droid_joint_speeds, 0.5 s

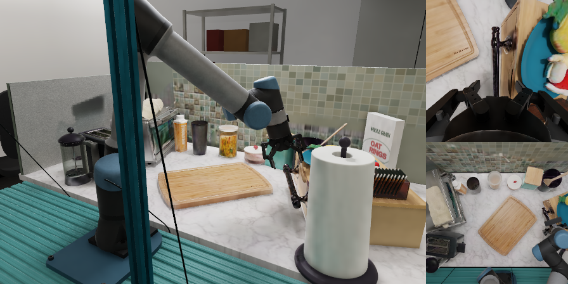R joints -229 -81 118 -145 -96 -71, 441 -343 152, 12 -29 -95, 34 -89 31, 85. Camera -510 -578 527, 83 46 -30, 49 -87 0

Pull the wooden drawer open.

[0.00, 0.00, 0.00, 0.00, -0.01, 0.01, 0.00]
